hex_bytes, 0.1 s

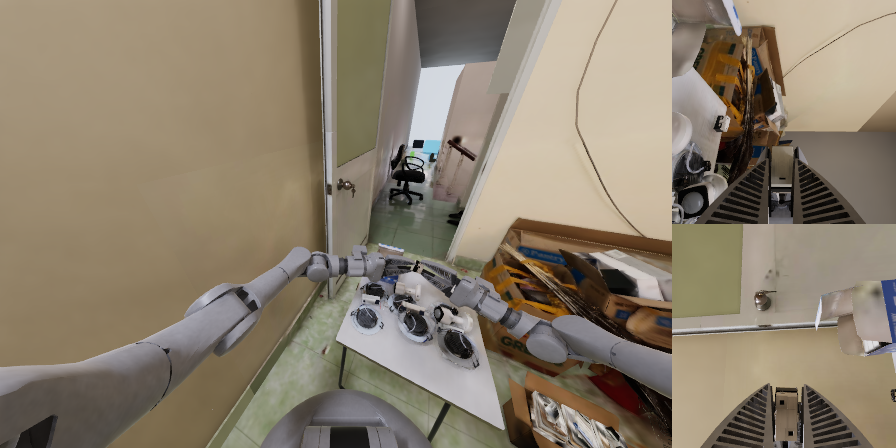R 314 479 511, -70 -10 71, -13 99 1, 27. L 265 473 510, 98 12 13, 12 -99 -1, 21. Base. Camera 686, 0 50 86, 100 1 0

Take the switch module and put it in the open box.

7FA7F980780B7FF8039FE7FA7FE8038077FA805ED7800800800
